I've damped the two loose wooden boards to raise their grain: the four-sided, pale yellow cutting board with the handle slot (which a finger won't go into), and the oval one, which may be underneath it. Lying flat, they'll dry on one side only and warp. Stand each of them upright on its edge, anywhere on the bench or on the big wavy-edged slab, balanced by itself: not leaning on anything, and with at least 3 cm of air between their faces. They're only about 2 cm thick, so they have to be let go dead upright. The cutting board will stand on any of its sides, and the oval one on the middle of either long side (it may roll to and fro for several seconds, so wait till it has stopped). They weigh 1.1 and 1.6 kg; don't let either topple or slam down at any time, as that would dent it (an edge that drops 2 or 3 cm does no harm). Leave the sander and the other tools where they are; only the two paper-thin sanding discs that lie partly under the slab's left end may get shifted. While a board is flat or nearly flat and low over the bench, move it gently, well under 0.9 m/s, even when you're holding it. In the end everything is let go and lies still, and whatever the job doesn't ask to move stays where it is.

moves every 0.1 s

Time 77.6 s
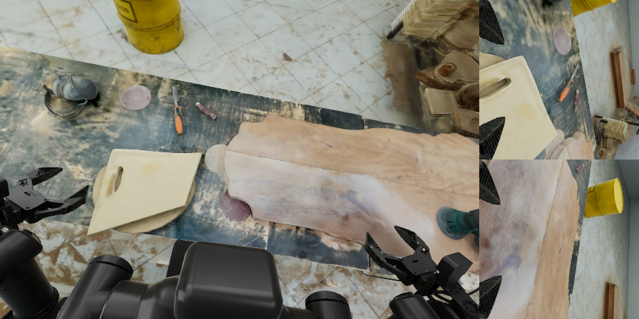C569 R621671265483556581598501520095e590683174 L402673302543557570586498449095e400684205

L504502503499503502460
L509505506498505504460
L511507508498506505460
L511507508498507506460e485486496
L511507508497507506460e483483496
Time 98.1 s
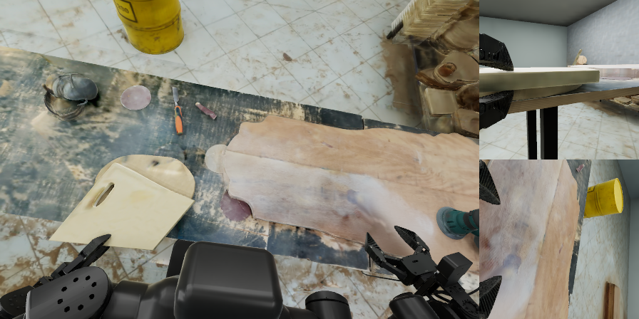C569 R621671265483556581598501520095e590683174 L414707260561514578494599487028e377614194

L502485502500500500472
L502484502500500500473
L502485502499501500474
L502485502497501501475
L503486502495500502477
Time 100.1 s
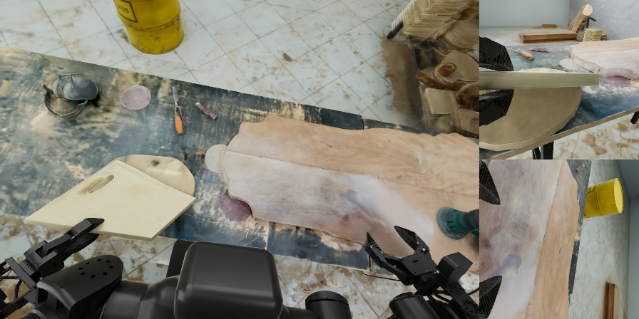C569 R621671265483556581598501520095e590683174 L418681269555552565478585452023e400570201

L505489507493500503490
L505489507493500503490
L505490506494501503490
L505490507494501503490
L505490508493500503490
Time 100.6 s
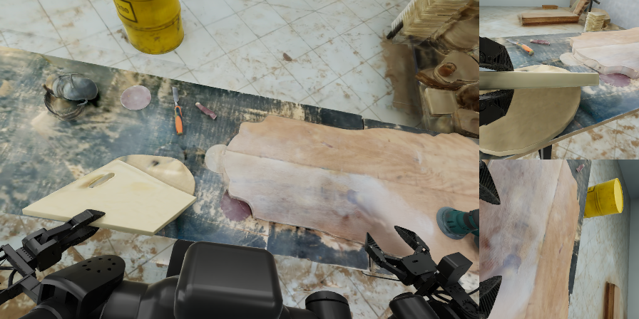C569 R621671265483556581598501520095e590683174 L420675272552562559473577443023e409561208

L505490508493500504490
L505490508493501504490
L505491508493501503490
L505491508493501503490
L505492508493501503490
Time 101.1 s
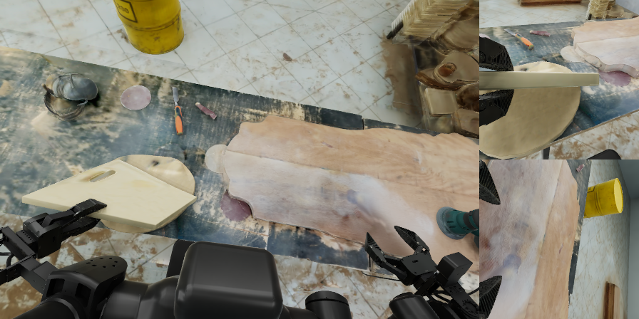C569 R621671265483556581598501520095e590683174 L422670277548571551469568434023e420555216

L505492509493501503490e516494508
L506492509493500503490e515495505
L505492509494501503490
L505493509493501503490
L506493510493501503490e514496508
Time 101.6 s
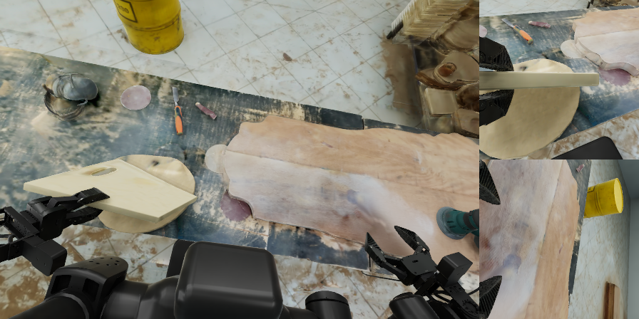C569 R621671265483556581598501520095e590683174 L425666282545579542466558426023e429552222

L506493510493500504490e511498504
L506493510493501504490
L505494509493501503490
L505495510493501503490e504499504
L506495510493500503490e499500497
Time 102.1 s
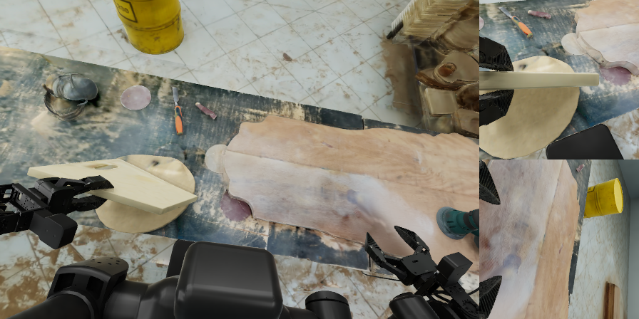C569 R621671265483556581598501520095e590683174 L428663288540586532463547420023e434551226

L506495510494501503490
L505496510494501503490
L505496510493501503490e500500503
L506496511493501503490e499500503
L506497511494501503490
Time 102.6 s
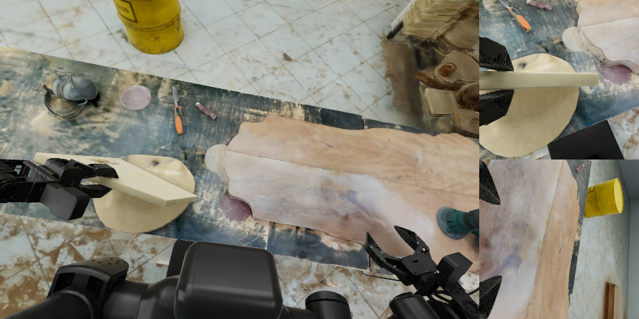C569 R621671265483556581598501520095e590683174 L430660293535591522460535415023e434551228

L506497511493500503490
L506497512493500504490e501500509
L506498510494501503490e498501507
L506498510494501503490
L506499511493501503490
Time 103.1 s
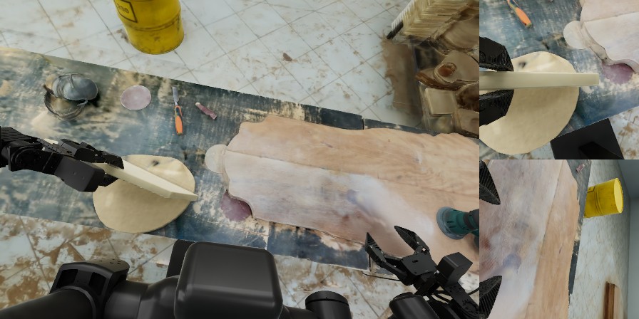C569 R621671265483556581598501520095e590683174 L433658299530595511459523412023e436551233

L505499510494501503490e495502509
L505500509494501502490e488502503
L505500508495501502490
L505500507496500502490
L504500505497500501490e488502500
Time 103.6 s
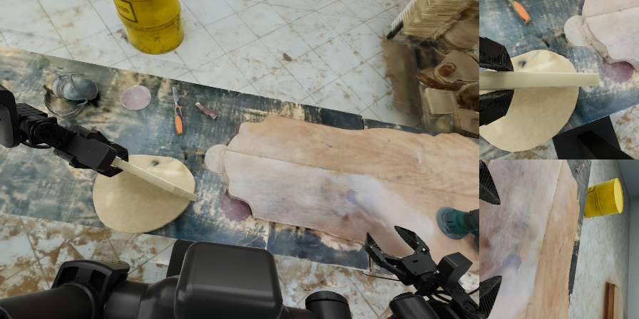C569 R621671265483556581598501520095e590683174 L435658304526597503458514410023e435552238

L503500505497500501490e480503497
L504500505497500501490
L504501505497501501490
L503501504497501501490e484504501
L503501504497500501490e478504498
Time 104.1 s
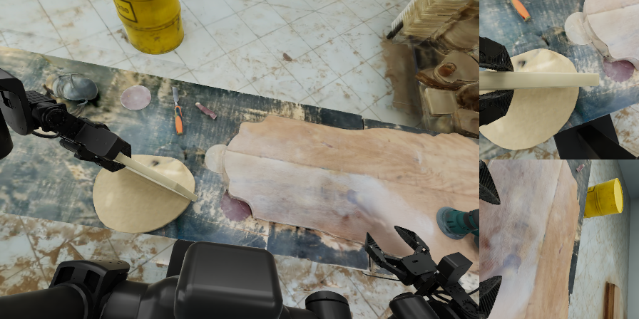C569 R621671265483556581598501520095e590683174 L436658307523597498457508410023e428553238

L503501503
L503501503498500500490
L502501503e485505501
L502501502498500501490e480506499
L503501502
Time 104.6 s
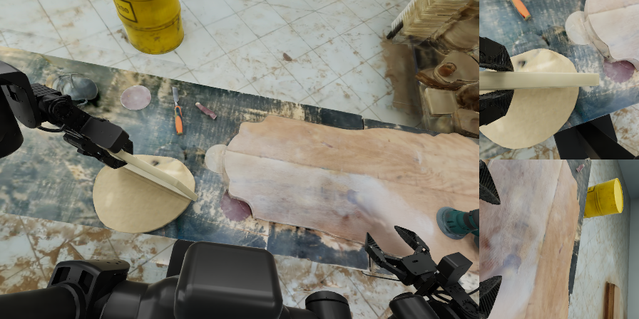C569 R621671265483556581598501520095e590683174 L437658308522597495457505410023e422555238

L502501502498501500490
L502501501
L502501501498500500490e487505501
L502501501e486505500
L502501501
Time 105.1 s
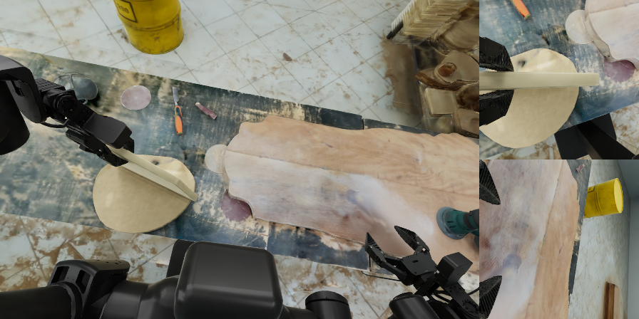C569 R621671265483556581598501520095e590683174 L438658309521598493457503410023e418557239

L502501501499500500490
L502501501498500501490
L502501502e493504504
L502501502e491504503
L502501501499500500490
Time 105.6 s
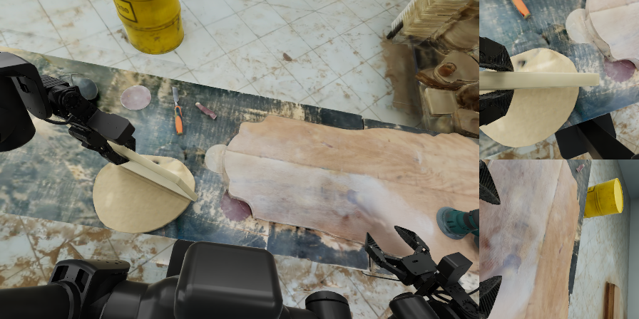C569 R621671265483556581598501520095e590683174 L438658310520598492457501410023e416557241

hold
hold
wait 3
L500495501
L498489501499499500490
L497485502
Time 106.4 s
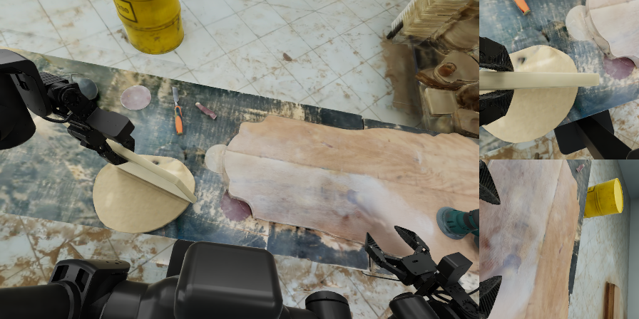C569 R621671265483556581598501520095e590683174 L438656310519597489458498409023e416558241

L494486508502497499490e492502494
L490489509502495499490e490503495
L489491509502495499490
L488493509502495500490
L488494510501494500490
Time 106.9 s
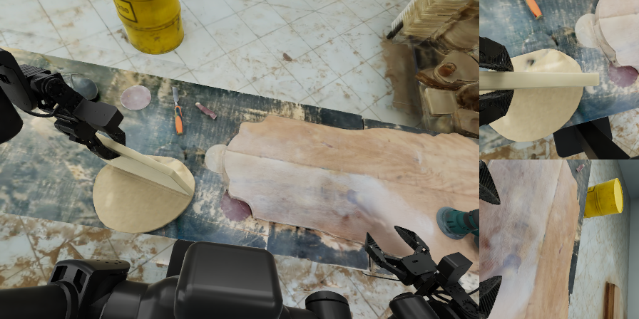C569 R621671265483556581598501520095e590683174 L432654313520598491465499406023e413559240

L488495509501494499490
L488496509501495499490
L487497509501495500490
L488496509501494500490
L488496509501494499490e491504499
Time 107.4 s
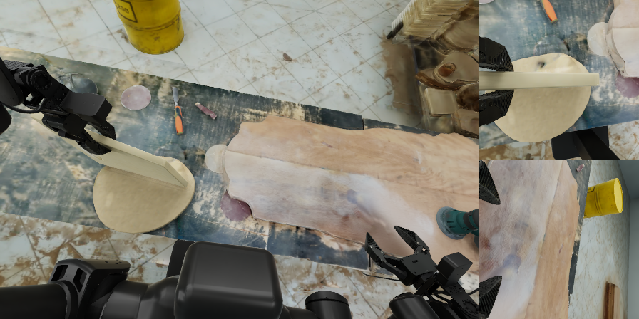C569 R621671265483556581598501520095e590683174 L426654316521598493475498403023e412560242

L487496509501495499490e490505499
L487495509502495500490
L487495510502494500490
L488496509501494500490
L488496509501495499490
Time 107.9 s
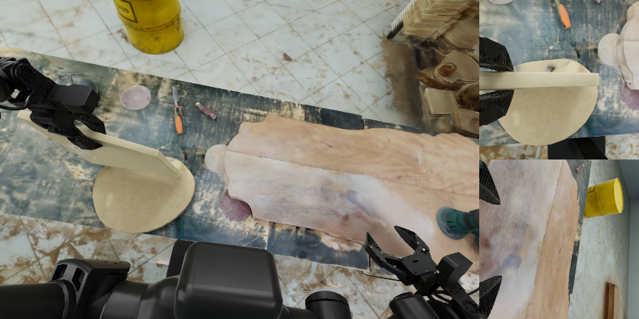C569 R621671265483556581598501520095e590683174 L420654319521598495483499401023e409561242

L487496509501495499490e493504501
L487496509501494500490
L488495509501495500490
L488495509501495500490
L487496510501494500490
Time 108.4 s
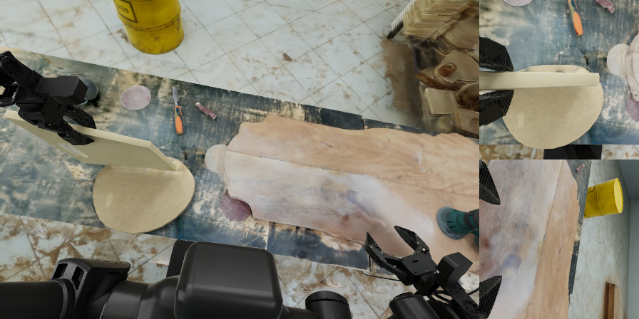C569 R621671265483556581598501520095e590683174 L412654323521598497494499400023e407563244

L487496509501494500490
L487496509501495499490e492505500
L487496509501495499490e491505500
L488496509502495500490
L488495509502495500490
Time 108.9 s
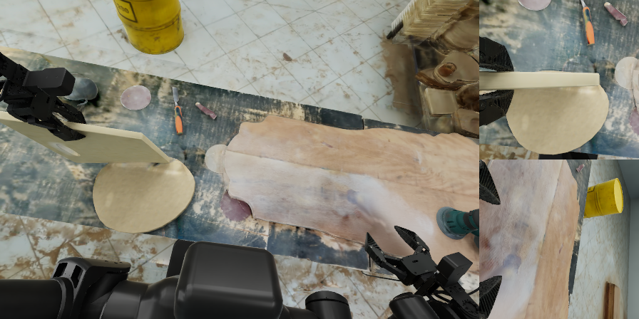C569 R621671265483556581598501520095e590683174 L406654326522598499503499400023e405565246

L487495509501494500490
L487495509501494500490
L487495509501495500490
L487495509501495499490
L487496510502495500490
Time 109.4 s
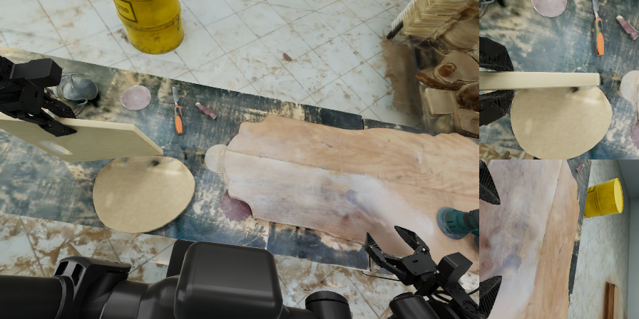C569 R621671265483556581598501520095e590683174 L399654329522598501513499401023e403567248

L487496510502494500490
L487495509501494500490
L487495509501495500490e493506502
L487495509501495500490e492506502
L488494510502495500490
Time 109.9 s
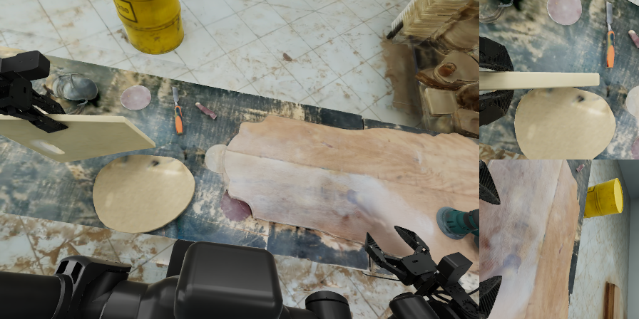C569 R621671265483556581598501520095e590683174 L393654332521598503522498402023e401569250

L489494511502495500490
L488495510502495500490
L487495509501495500490
L487495509501495499490
L487497510501495500490
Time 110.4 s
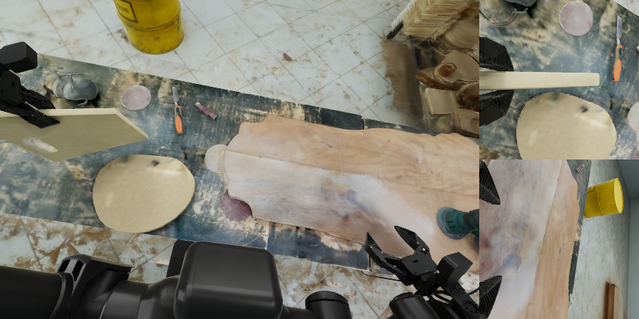C569 R621671265483556581598501520095e590683174 L386654336521598505532499405023e400572253

L488498510502494500490
L489497509502495500490
L488497509501495500490
L487498509501495500490
L488499510502495500490
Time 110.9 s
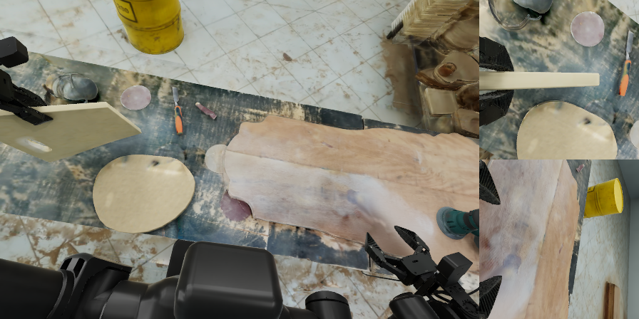C569 R621671265483556581598501520095e590683174 L379656339520598507541499409023e399574256

L489498510502495500490
L489497510501495500490
L490497510501496500490e494508504
L493497508502497500490e494506502
L495497507
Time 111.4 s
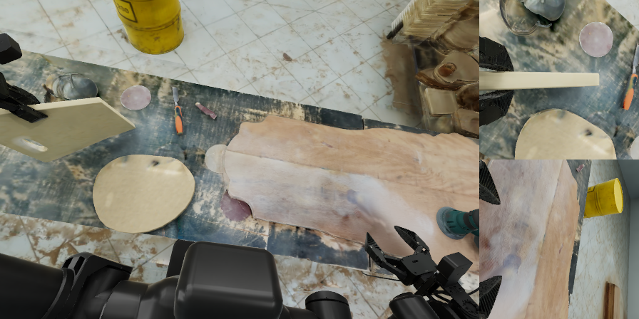C569 R621671265483556581598501520095e590683174 L374658342519598509548499412023e397578259

L495497507502499500490
L493498507501498500490
L494498507
L495498507502499500490
L498497506
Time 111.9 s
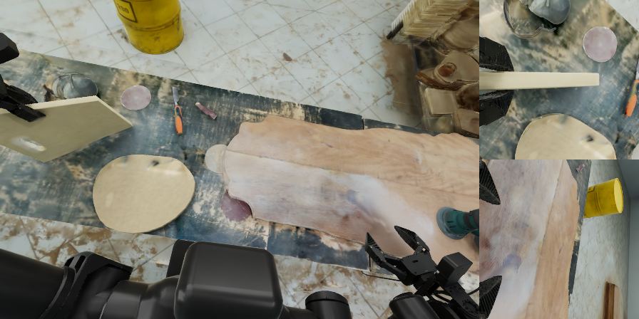C569 R621671265483556581598501520095e590683174 L371660343519598509550499413023e396580261

L499497505
L499497505
L499498505
L499498505
L499497505
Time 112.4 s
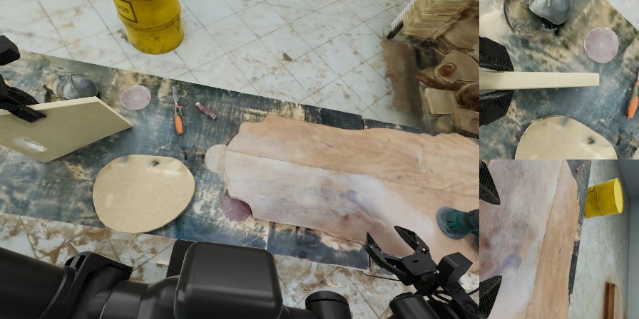C569 R621671265483556581598501520095e590683174 L370662343519598510550499413023e395581262

L499497505
L499497505
L499497505
L499496505
L499495505
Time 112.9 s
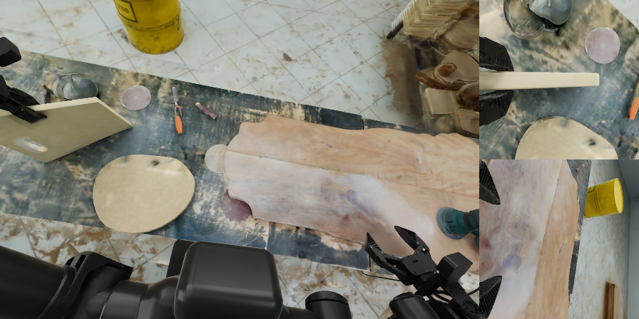C569 R621671265483556581598501520095e590683174 L370663344519598510550499414023e395582262

L499496505
L500495504
L500496504
L500497504
L500497504
L500498504
L500498504
L500499504
L500500504
L500501504
L500501504
L500501504
L500501504
L500501504
L500501504
L500501504
L500501504
L500501504
L500501504
L500501504
L500501504
L500501504
L500501504
L500500504501500500540
L500500504501500500540
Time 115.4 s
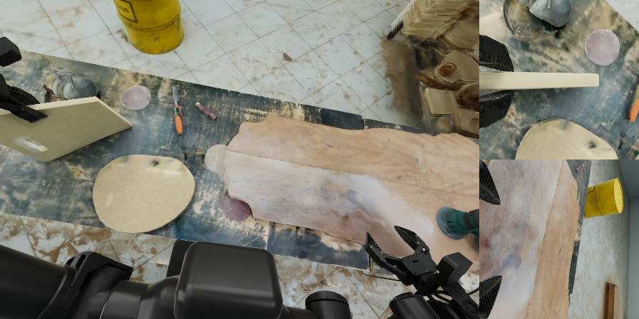C569 R621671265483556581598501520095e590683174 L369663345519598511550500413026e395583263

L501500501501500500539
L500499500500500500521
L501493499499500499508
L501487501
L502485502
